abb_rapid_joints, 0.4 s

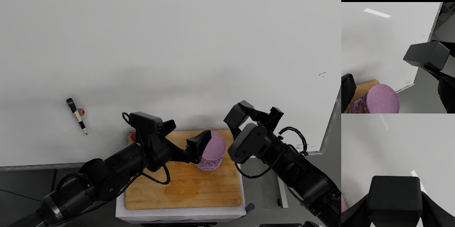R joints 33 53 -37 -21 13 -24, 270 -138 240, 84 40 -37, 53 -49 69, 45. L joints -50 69 -47 -20 1 -19, 242 -19 233, 63 -70 -33, -49 -69 53, 99. Camera 14 15 813, 43 1 -90, -2 -100 -2
T_ROB_R: MoveAbsJ [33.3,53.0,-37.4,-21.3,12.8,-23.7], vmax, fine, tool0;
T_ROB_R: g_MoveTo 45.1;
T_ROB_L: MoveAbsJ [-50.2,69.2,-46.7,-19.5,1.2,-19.0], vmax, fine, tool0;
T_ROB_L: g_MoveTo 98.5;

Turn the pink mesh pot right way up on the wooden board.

T_ROB_R: MoveAbsJ [27.6,59.2,-46.0,-11.8,27.3,-18.7], vmax, fine, tool0;
T_ROB_R: g_MoveTo 38.4;
T_ROB_L: MoveAbsJ [-49.4,75.1,-52.2,-26.8,13.7,6.8], vmax, fine, tool0;
T_ROB_L: g_MoveTo 99.6;
